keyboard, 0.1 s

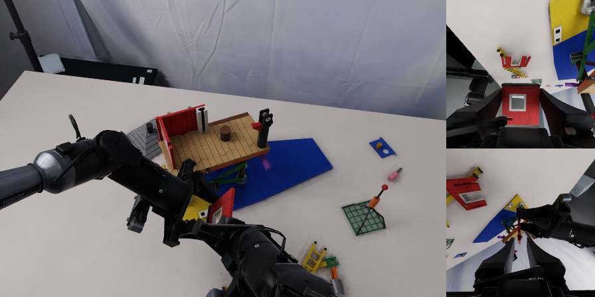R 13 510 233, -29 64 71, -84 -52 12, 23. L -25 571 283, 69 71 -12, 11 5 99, 71. Camera 734, 0 79 61, 100 0 0

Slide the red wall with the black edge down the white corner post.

L> x41
